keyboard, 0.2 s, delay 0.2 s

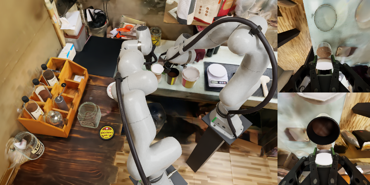R 189 1136 1006, -31 95 5, -16 0 -99, 50. L 86 1121 1022, 19 98 -3, 15 0 99, 50. Camera 1253, 0 82 58, 100 0 0

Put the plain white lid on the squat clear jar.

R> d3 f13 s2 j3 x1 L> d4 f11 i1 j2 x1
